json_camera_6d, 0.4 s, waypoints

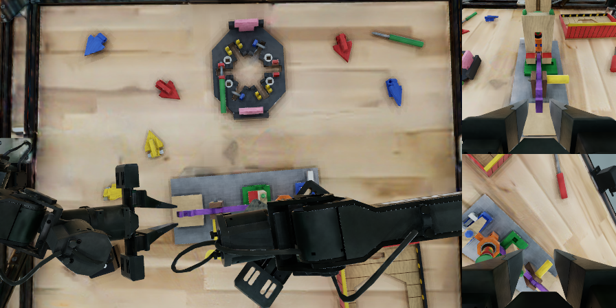R 77 151 673, -7 37 93, -60 73 -33, 34. L -104 108 750, 84 -3 55, 7 100 -5, 26. Camera 870, -3 -5 -100
{"right": {"position": [0.077, 0.151, 0.673], "rotation": [0.796, 0.581, -0.172, -0.602, 0.728, -0.329], "gripper": 0.034}, "left": {"position": [-0.104, 0.108, 0.750], "rotation": [0.544, -0.077, -0.835, 0.070, 0.997, -0.046], "gripper": 0.026}}

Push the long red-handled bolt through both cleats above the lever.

{"right": {"position": [0.070, 0.168, 0.684], "rotation": [0.820, 0.546, -0.172, -0.570, 0.756, -0.320], "gripper": 0.034}, "left": {"position": [-0.104, 0.108, 0.750], "rotation": [0.545, -0.076, -0.835, 0.069, 0.997, -0.046], "gripper": 0.027}}
